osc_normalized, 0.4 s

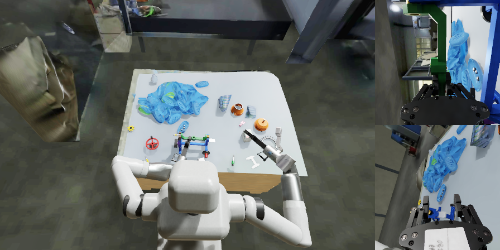R 438 -321 236, 78 60 -19, 18 -51 -84, 40. L 449 15 124, 96 -29 0, 0 1 -100, 11. Camera -122 19 1243, 51 1 -86, 3 -100 1

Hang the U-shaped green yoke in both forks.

[0.000, 0.000, 0.000, 0.000, 0.000, 0.000, -0.14, -0.002, -0.003, -0.045, 0.001, 0.000, 0.000, 0.78]
